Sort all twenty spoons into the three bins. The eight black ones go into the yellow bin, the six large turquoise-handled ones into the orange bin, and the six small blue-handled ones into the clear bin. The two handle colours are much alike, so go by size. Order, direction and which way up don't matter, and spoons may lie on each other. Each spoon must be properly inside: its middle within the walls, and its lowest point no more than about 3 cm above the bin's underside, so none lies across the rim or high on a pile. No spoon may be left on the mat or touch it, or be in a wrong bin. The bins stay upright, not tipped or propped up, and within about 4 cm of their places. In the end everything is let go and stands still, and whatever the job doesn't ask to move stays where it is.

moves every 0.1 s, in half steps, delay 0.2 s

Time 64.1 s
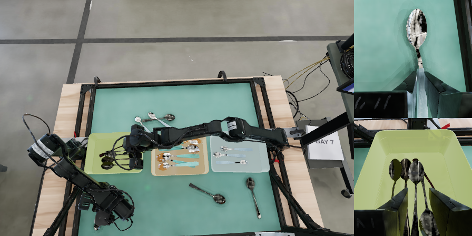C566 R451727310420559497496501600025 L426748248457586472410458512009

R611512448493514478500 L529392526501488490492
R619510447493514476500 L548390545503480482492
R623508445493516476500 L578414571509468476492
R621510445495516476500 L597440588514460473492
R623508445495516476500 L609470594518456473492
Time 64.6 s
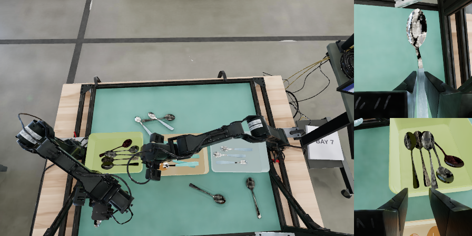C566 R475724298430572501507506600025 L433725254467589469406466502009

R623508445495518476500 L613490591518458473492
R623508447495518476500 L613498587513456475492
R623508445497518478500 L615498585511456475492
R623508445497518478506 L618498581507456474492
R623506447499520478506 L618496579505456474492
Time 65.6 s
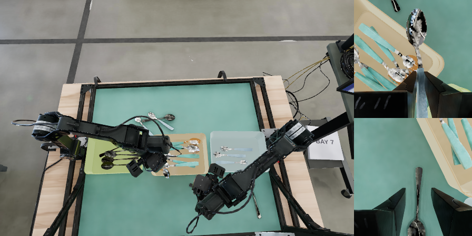C566 R538727269466593515541500591031 L495720296532593483430512430009

R531524488500506494500 L629494555490460469492
R510510497 L631492554486462469492
R504504498 L633492550484462469492
R500502500 L635492548482464469492
L636492542480466469492
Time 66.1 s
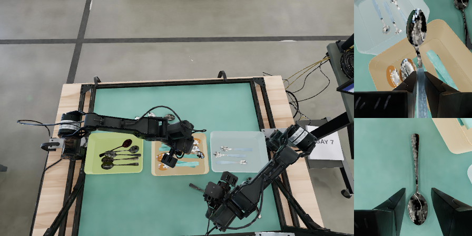C566 R546732265471594516545498589031 L528719310560580491462518409009

L636490538478468467492
L638490536476470467492
L621492529478476471492
L603488522479480475492
L563502514487488485492
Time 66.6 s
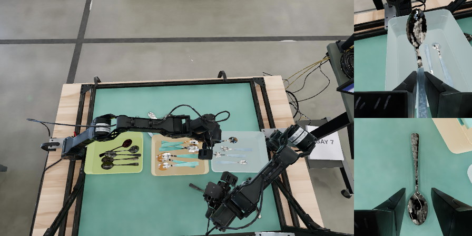C566 R546733265471594517545498589031 L559719318579562497490507401009

L532512508494494494492
L508546502498498504492
L502570500500500508492
L500572500499500510492
L500564500500500508492
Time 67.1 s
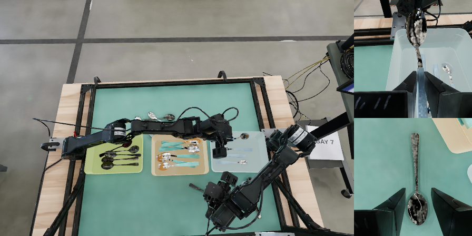C566 R546733265471594517545498589031 L570726321583556499499500400009

L500534500500500504518
L500518500500500502518
L500506502500500502515
hold
hold
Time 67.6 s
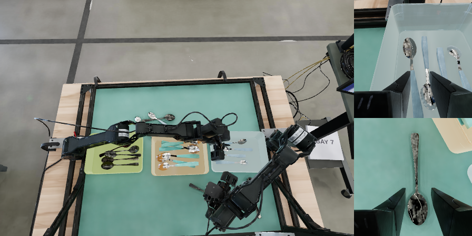C566 R546733265471594517545498589031 L569735321580560498499499400024

hold
hold
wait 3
R500508502500498500500 L486486499502500500505
R500516500500496502500 L470474498500500500505
R498538504500494500500 L460470506500500506500
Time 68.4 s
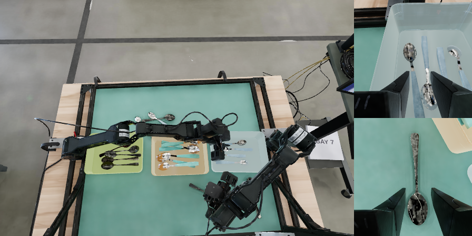C566 R546733265471594517545498589031 L569735321580560498498499400026

R494552504500494500500 L455472513497498510500
R492554506 L422490526497496522500
R490546505 L394502534496496532500
R492532504 L373510541494496538500
R496526504 L367508543496496538500
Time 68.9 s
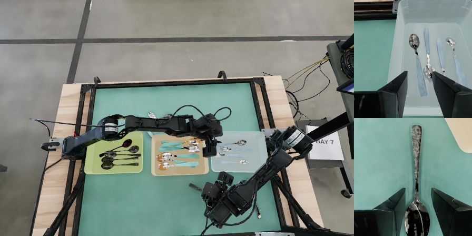C566 R544744267471594516542498591031 L552729325571571499501498400030

R498516502 L365508542496494540500
R500512502 L367508543496494540500
R498506500500498500469 L367506543496494538500
R498508500500498500469 L367506543496492538500
R500504500500500500481 L367506543498492540500
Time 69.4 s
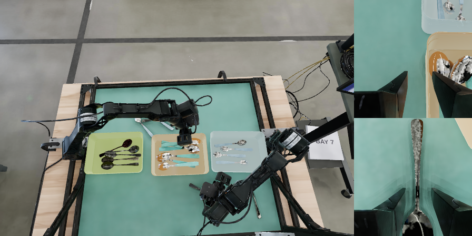C566 R544748267471594515542498591025 L522730335546589499506495400030

L367504543498492540500
L365504542500494538500
L365506542500492538500
L382514537500494534500
L398522532498494530500
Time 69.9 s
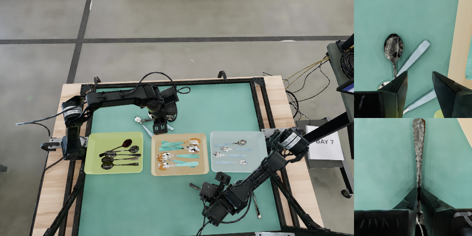C566 R543748267470594515542499591004 L489730346515599499514497401030

L437524520499496520500
L467518510499498510500
L490508501
L496504500
hold
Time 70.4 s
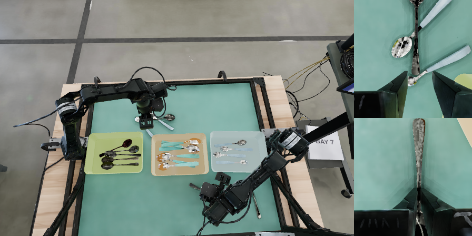C566 R543748267470594515542499591004 L471734353497600499518499402030

hold
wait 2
L498508500
L498518502
L496538502500502500500
L496552502
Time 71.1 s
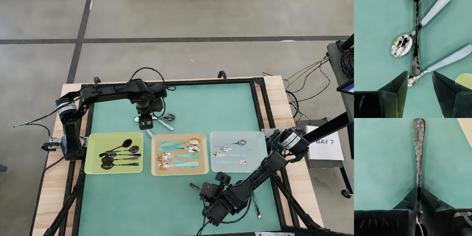C566 R543748267470594515542499591004 L470736352497600499517499402030

L496554502
L498548502
L500534500
L500524500
L500516500
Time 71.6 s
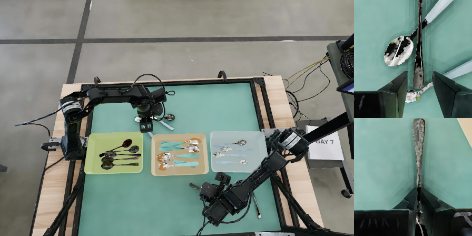C566 R543748267470594515542499591004 L470747353497600499517499401030

L500512500
L498510498
L500508500
L500504500500502500470
L500502500500502500470
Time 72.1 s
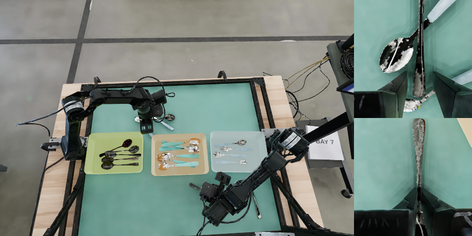C566 R543748267470594515542499591004 L469750353497600499517499401030

L500504500500500500482
L498502498500500500487
L498502498500500500487
L498502498500500502487
hold
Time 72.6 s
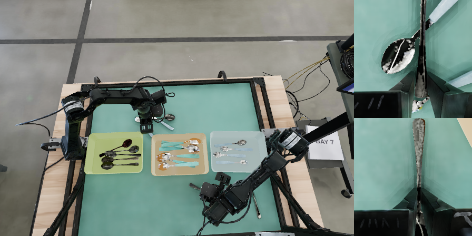C566 R543748267470594515542499591004 L470750353497600500516500401014

hold
hold
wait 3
L500488500
L500474500
L500434498500498498490
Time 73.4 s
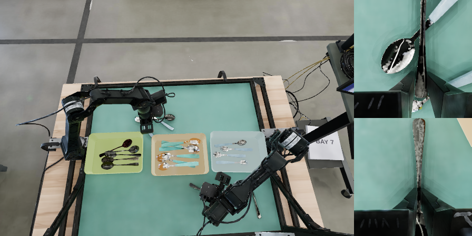C566 R543748267470594515542499591004 L470750353497600500516500401014

L500400498500494498490
L495382488500472496490
L487384477498450496490
L480412465498424494490
L474440456498410494490
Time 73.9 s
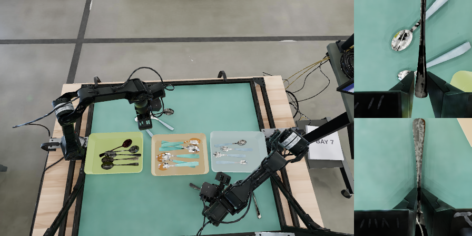C566 R543748267470594515542499591004 L469731351497600498527499404014

L471472452496402496490
L473490454494402494490
L471500452494402496490
L473498454494400494490
L471498452492400496490
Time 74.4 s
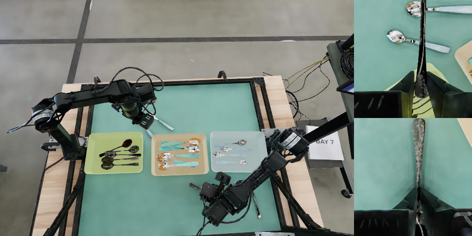C566 R543748267470594515542499591004 L461720339503600498591497460014

L473498452490402495490
L473498452488402495490
L473498452488402495490
L473498452488402495490
L473500452488402495490
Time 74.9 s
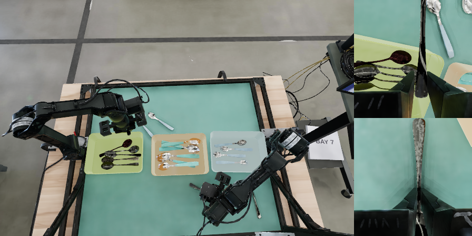C566 R543748267470594515542499591004 L453720327508600497590494544014

L473500454486404495490
L472498456486408497490
L480518467488430497490
L487540477492452498490
L493570490496478500490
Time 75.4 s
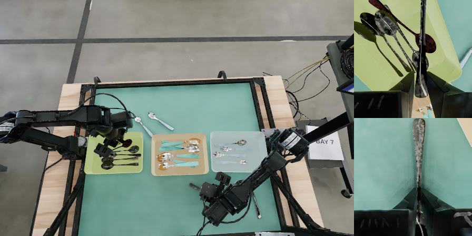C566 R543748267470594515542499591004 L446721315513599496531500595014

L500586496500492500490
L502580502
L502564502
L502536502500500498514
L502518502500500498514
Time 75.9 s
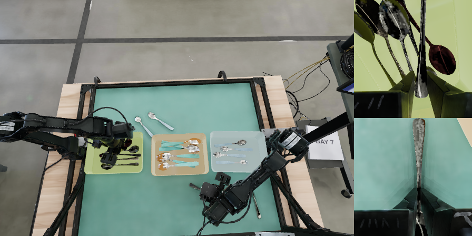C566 R543748267470594515542499591004 L445738314513599496523501597014

L502504502500500498512
hold
hold
hold
hold
